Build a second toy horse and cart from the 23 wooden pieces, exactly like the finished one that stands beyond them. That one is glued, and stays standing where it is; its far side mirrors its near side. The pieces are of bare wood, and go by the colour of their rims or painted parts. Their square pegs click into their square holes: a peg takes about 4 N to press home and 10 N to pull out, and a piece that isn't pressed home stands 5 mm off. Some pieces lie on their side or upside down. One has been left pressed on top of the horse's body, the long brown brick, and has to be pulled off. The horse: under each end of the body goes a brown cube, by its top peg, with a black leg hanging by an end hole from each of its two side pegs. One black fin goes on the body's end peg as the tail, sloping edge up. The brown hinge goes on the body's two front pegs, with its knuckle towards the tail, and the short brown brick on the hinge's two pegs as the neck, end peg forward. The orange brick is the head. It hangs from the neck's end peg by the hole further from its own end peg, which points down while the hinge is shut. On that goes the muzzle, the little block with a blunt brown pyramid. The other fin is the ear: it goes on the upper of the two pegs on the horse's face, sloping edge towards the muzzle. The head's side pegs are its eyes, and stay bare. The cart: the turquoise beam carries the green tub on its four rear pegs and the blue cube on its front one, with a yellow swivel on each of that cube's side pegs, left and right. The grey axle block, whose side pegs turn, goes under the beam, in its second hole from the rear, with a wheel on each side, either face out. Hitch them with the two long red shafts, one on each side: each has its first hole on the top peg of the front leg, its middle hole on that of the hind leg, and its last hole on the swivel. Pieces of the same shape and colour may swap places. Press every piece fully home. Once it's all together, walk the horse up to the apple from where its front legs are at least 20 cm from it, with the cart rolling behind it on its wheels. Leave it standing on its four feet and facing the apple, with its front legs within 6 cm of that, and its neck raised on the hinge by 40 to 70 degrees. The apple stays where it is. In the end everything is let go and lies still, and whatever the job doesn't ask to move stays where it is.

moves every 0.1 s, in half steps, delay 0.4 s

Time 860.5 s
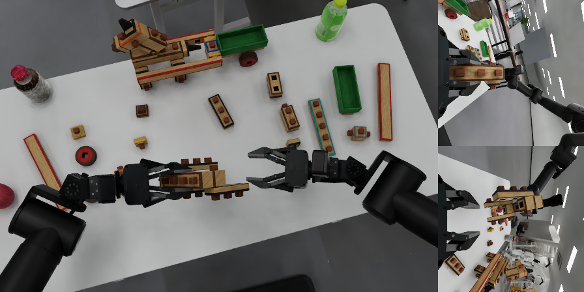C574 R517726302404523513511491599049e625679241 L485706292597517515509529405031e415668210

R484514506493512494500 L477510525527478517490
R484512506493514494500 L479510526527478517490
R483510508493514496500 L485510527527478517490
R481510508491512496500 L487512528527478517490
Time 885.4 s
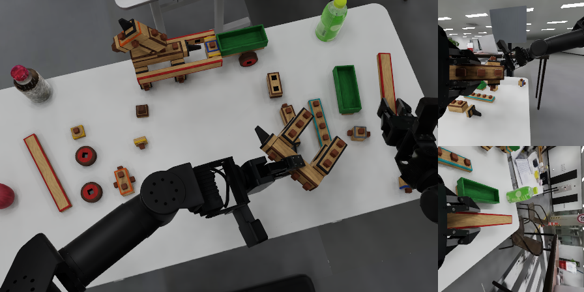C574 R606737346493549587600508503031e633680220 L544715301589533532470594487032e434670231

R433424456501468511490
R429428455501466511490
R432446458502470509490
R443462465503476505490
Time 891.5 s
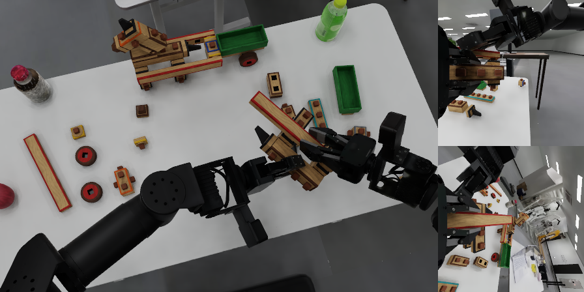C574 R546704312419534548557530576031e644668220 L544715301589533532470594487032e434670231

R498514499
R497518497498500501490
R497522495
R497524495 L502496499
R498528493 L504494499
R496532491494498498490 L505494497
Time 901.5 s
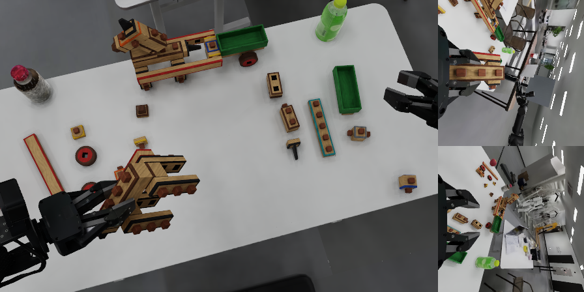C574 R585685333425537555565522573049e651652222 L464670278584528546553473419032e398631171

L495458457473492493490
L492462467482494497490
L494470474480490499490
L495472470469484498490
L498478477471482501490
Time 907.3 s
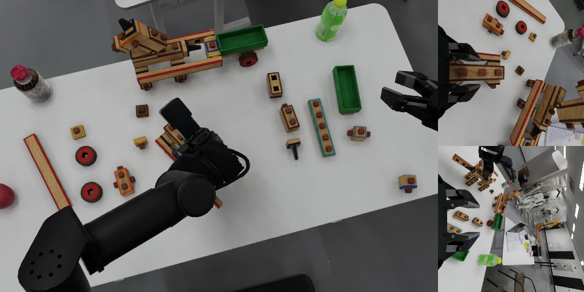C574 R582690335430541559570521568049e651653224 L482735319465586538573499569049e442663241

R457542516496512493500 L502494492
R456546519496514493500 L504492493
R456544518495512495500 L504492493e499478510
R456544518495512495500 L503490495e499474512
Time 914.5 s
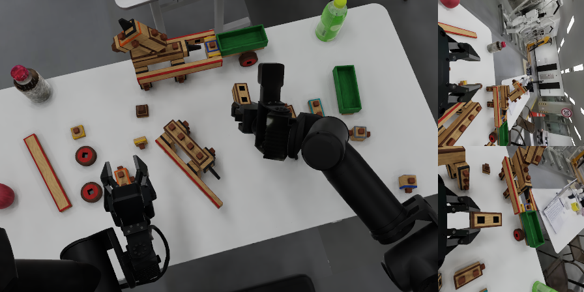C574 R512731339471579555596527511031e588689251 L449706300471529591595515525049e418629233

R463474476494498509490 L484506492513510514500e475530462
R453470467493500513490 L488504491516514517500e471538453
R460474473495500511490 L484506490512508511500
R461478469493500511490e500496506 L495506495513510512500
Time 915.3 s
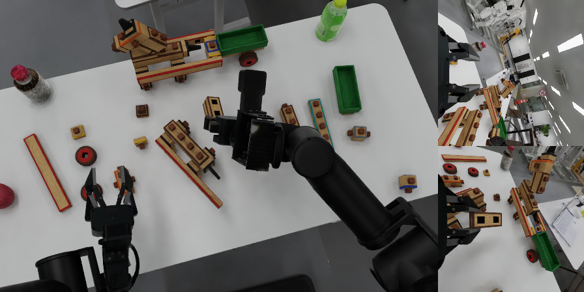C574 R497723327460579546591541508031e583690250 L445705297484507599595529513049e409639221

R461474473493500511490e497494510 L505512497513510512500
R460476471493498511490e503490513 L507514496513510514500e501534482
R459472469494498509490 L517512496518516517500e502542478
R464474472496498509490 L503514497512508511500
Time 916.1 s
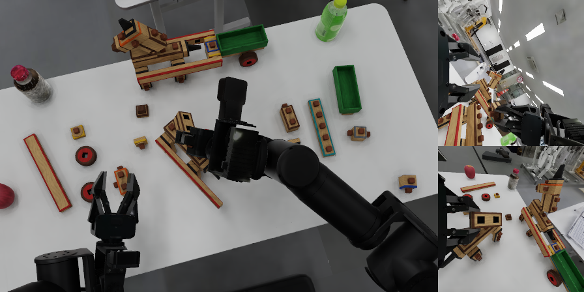C574 R482713315449578536584554503031e580689252 L449708295506483598589546502049e409651215

R462474472494500509490 L503512495515510512500
R461474469493498511490 L509512498513510512500
R468480473494498509490e500488516 L512510501513510512500
R474484479494500507490e509482523 L512508501515512512500e511530488
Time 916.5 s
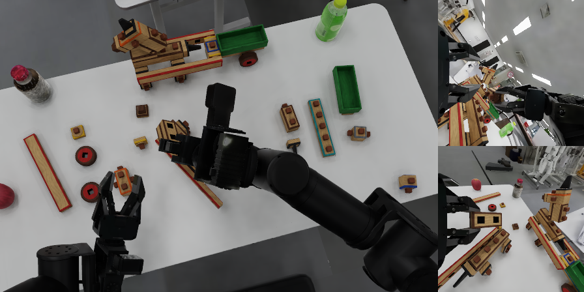C574 R474709309443576532580560500031e579688253 L453710295519474595584554498049e411656215

R479484484499498504490 L512508503512510511500e508532484
R485486488 L498508501508502508500
R491490494 L501502504505502503500
R495494497e513484520 L503498511
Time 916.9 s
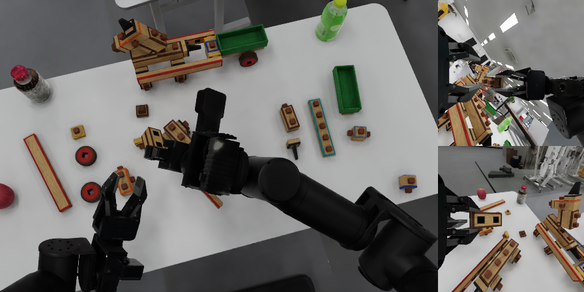C574 R467705303438574527576565496031e576687254 L457711295533466588577563496049e414661215

R498496499e518480525 L505496514e501510488
R501496502 L505494514e498512483
R500496500 L499496510502498501500
R499496498 L500498508
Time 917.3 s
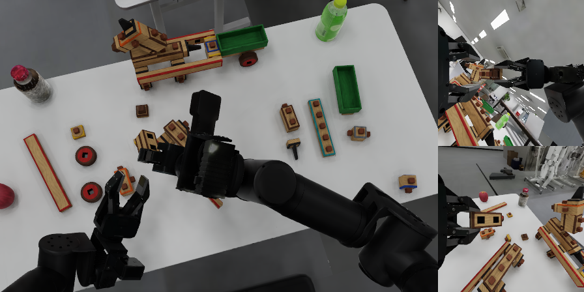C574 R465703302437573526575566496031e576686256 L457712295535463586575566497049e415665214

Re509488513 L501500504
Re509488513
R501498502
R499500502
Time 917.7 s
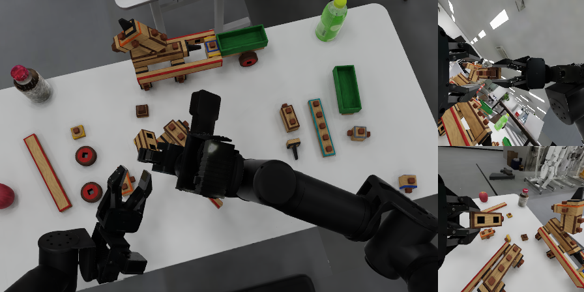C574 R465703302437573527575566496031e578684258 L458711298536463586575566497049e415666213

hold
hold
hold
hold
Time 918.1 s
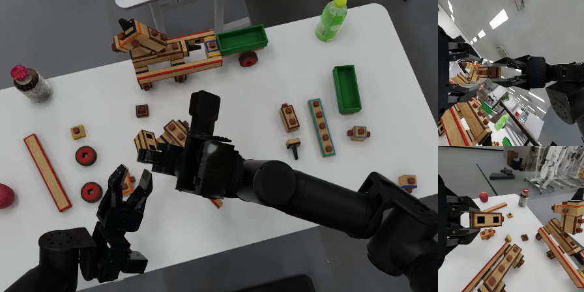C574 R465703302437573527575566497031e579683260 L458711298536463586575566497049e415666213

hold
hold
L507490522
L515482539
L518476542
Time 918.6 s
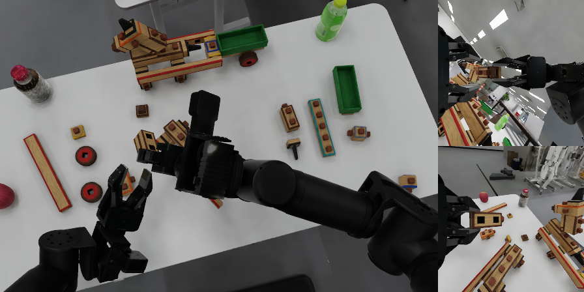C574 R465703302437573526575566497031e579682260 L458711298536463586575566498049e416666213

L514482535
L509486529
L508486525e503504503
L507488520e502504501
L503494513
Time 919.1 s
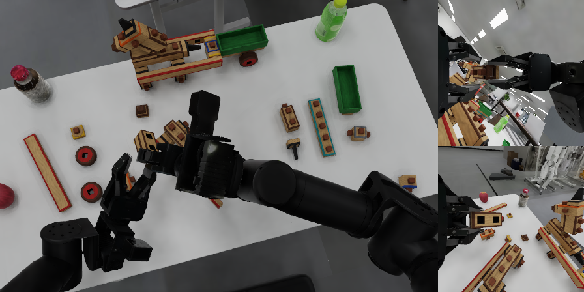C574 R465703302437573526575566497031e579682260 L461709304535463586575566497049e417666215

L505496512
L507494514
L506492516
L505490514
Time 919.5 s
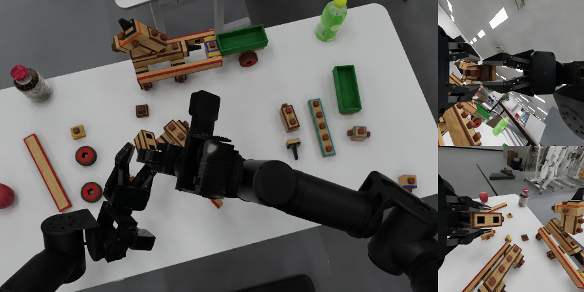C574 R465703302437573526575566497031e579682260 L462706309536463586575566497049e418666217

L502494509500500500460
L501496504500500500460
L501496502500500500462
L502496501500500500469
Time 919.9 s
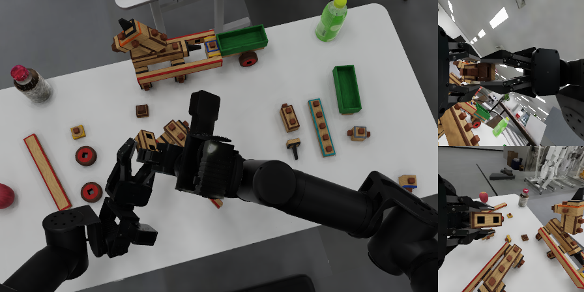C574 R465703302437573526575566497031e579682260 L463706312535463586575566497049e419667218

L502496501502500501469
L502496501502500501469
L502496501
L502496501
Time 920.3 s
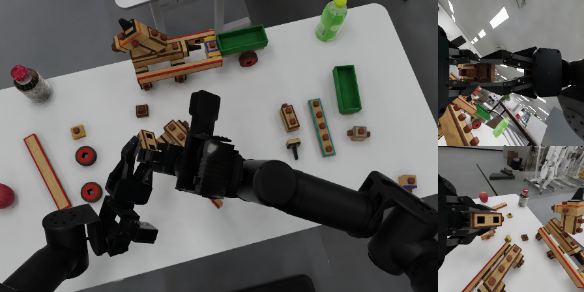C574 R465703302437573526575566496031e579682260 L463706312535464586575566497031e419666218

hold
hold
hold
R500500500500500500519
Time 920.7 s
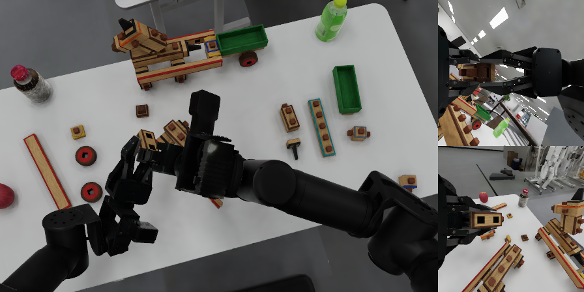C574 R465703302437573527575566497031e579682260 L463705312535463586575566498031e419666218

R502500501500500500519
R516482494500500500517
R532464488500500500505e534490511 L496504501
R542446497506498500500e545480518 L496504501499500502490
R548442506513496497500 L498506501500500506490
R537452510511498499500 L500506500500500506490
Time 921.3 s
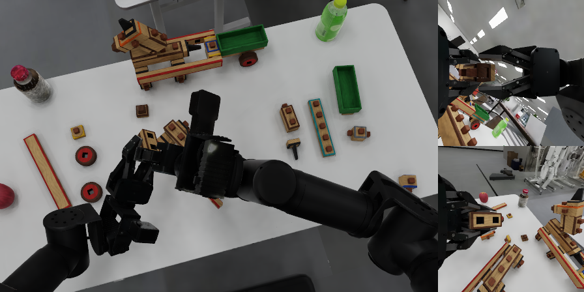C574 R465702302437573526575566497046e580682260 L464705312535463586575566498031e419666218

R544474520516496496500 L499508502500498516490
R557488527522492493500 L499512502500498525490
R561490535525494492500 L498508501502500525490
R562500533525494492500 L498510501502500525490
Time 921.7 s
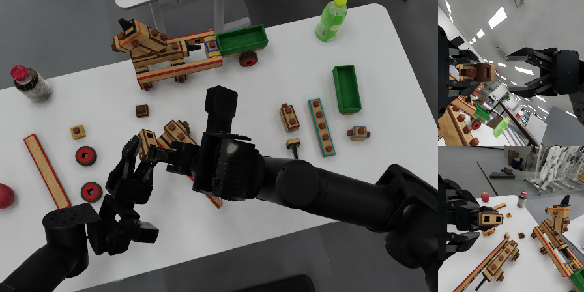C574 R474693301438573529576565500049e589679263 L464705312536463586573568498031e418665218

R562510533525492492500 L497510503502500525490
R566518532523494491500 L499510502502500525490
R565522529523494491500 L498510501502500525490
R563526529523492491500 L498510501502500525490
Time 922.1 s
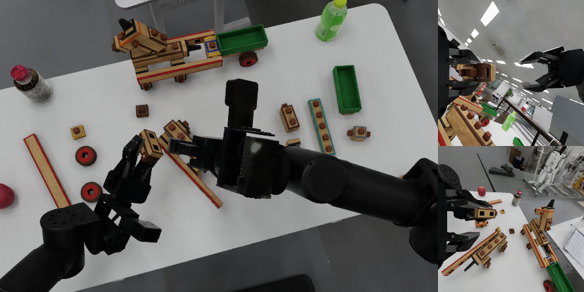C574 R484692306440571536579560513049e597676264 L464707313541469586562579499031e416663217

R565528529521492489500 L497510503501500527490
R542518515512496493500 L499506502500500516490
R540516514514496495500 L498506501500500515490
R548522521520492493500 L498512499501500521490
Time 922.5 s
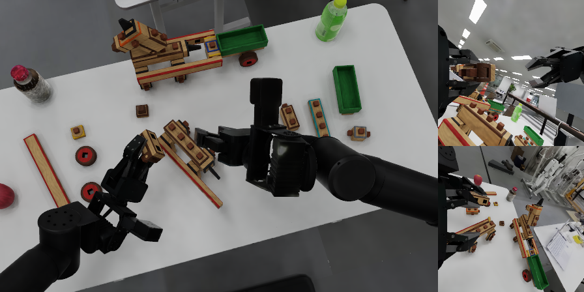C574 R497695313442567545581552527049e609672262 L464709313546476585546589500031e414660217

R565532527521494489500 L496510501502498525490e489494487
R540520514512496493500 L498506501502500517490e493498488
R540520514512496495500 L498504501500498515490
R550520523520492493500 L498512501500498523490
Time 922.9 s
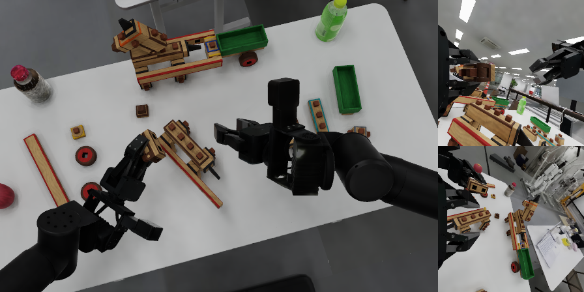C574 R506699317443564552582544536049e618669259 L464711314549482585533594501031e412658216

R565530527521494489500 L499510502502500525490
R542520515512496495500 L498506501500500515490
R523514506505498497500 L497506503499500520490
R513506505505498497500e507504489 L498514506497498534490
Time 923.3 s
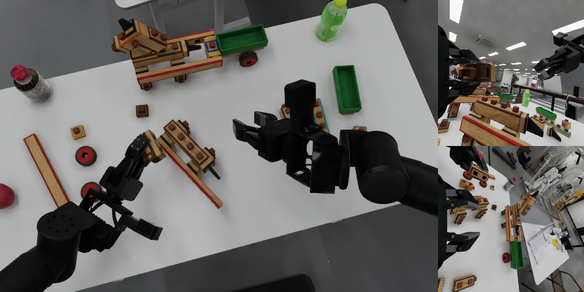C574 R518704323444559558582533546049e626666256 L464713314551490586517599502031e411656214

R509504504e502506492 L500510508494498538490
L502508509493498535490
L499504512491496535490
L501504511487496536490
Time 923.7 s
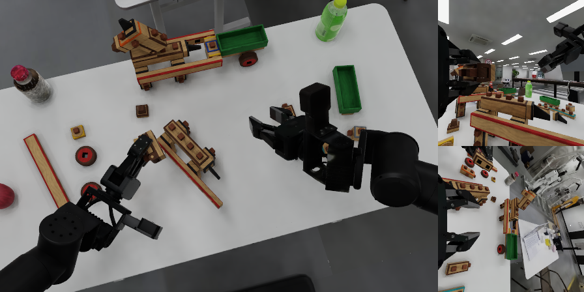C574 R524707325444557561582527550049e630664253 L464715315552498586502600502031e409654214

L503500513485496533490
L502496515483494533490
L504496517479494532490e498480508
L508492519480494530490e503482513
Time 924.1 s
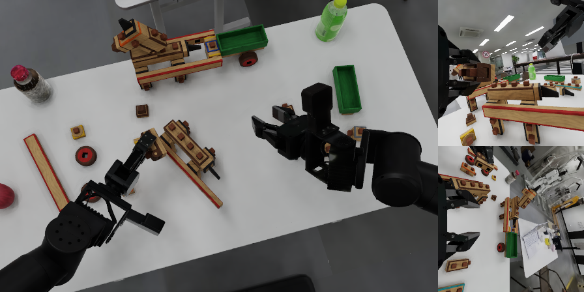C574 R524708326445557561582527550049e630664252 L464718317547521586471596492031e408648214

L505490522480492528490
L509490521478492527490
L509490521478492527490
L509492521476494527490
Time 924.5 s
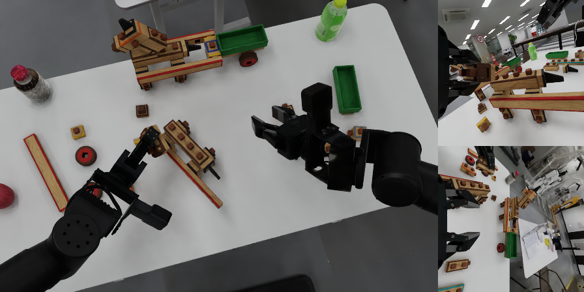C574 R524707326445557561582527550049e630665252 L464719320535544583450584476031e408643216

L507492520476494527490
L503492521478492527490
L503492521478492529490
L503494521478492529490
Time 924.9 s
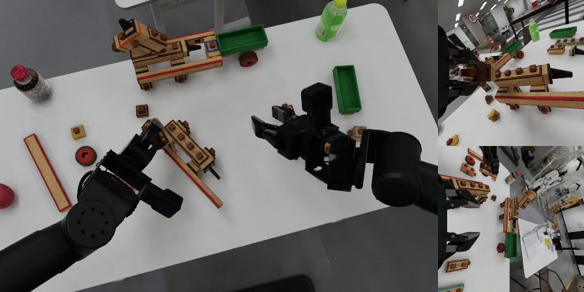C574 R524707326445557561582527550049e630665252 L465718323521562576439569461031e410639222

L504492524478492529490
L503494521478492529490
L504492524478492529490e560490549
L503494521476490529490e565494546
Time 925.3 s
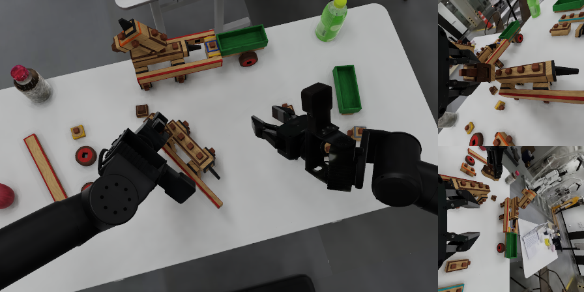C574 R524707326445557561582527550049e630665252 L466717327500578562429544445031e419633234

L505498522476490527490
L505502522478492527490
L500508516489494518490
L498514508497498505490
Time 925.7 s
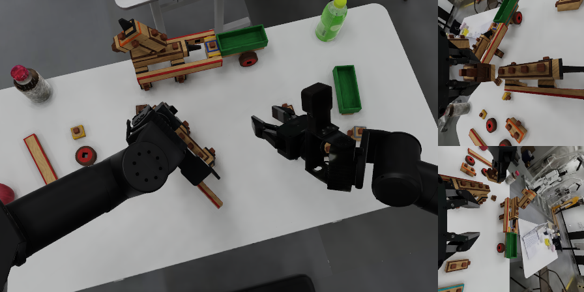C574 R524707326445557561582527550049e630665252 L467717330481585548426520436031e430630243

L492522498
L496518499
L499518498e501524498
L498518499e501526498
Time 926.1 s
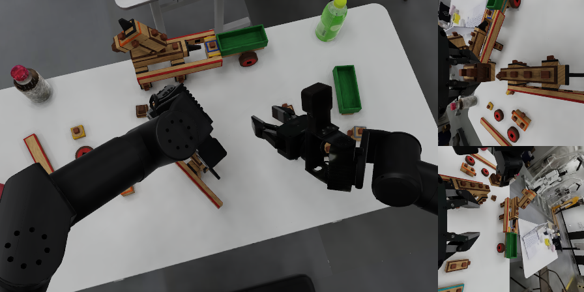C574 R524707326444557561582527550049e630665252 L468717333467587537427502431031e442630250

L497514497
L496506499
hold
hold
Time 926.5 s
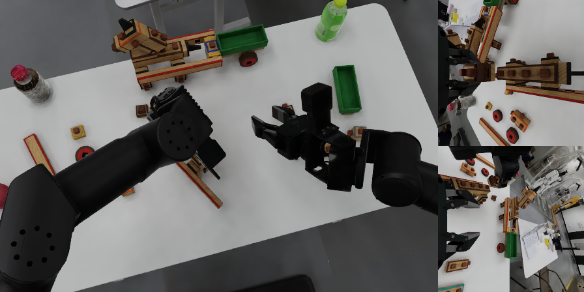C574 R524707326444557561582527550049e630665252 L468721333467587537427501431031e442633250

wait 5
L512502487
L523504477
L527504476
L519502482
L514502487
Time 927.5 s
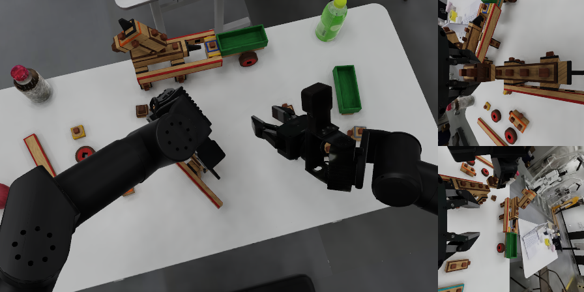C574 R524707326444557561582527550049e630665252 L468721333466587536428501431031e442634250

L513502489
L511502488e495514497
L511502488e495516497
L508508492
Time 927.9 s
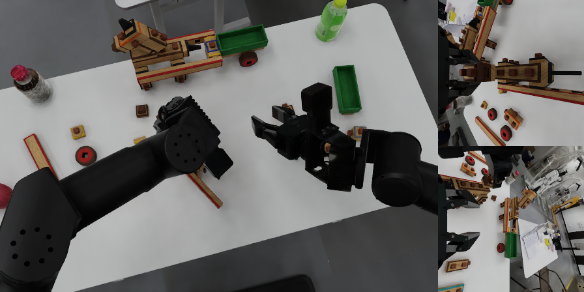C574 R524707326444557561582527550049e630665252 L472722329466587536428501431031e441635250

L505508497
L502508501
L501508502
L502506501
